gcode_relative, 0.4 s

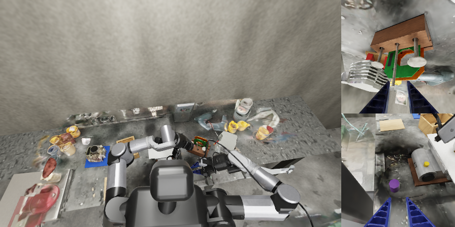R 235 -154 155, 0 85 -53, 100 0 1, 24. L 405 -179 173, 22 -56 -80, 81 56 -17, 29. Camera -106 -21 1155, 62 -2 -78, -5 -100 -1

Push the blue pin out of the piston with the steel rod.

T1 G91 G1 X0.0 Y0.0 Z0.0 A0.0 B0.0 C0.0 S25.5
T2 G91 G1 X1.1 Y-9.0 Z-1.5 A0.8 B-1.4 C0.2 S29.2
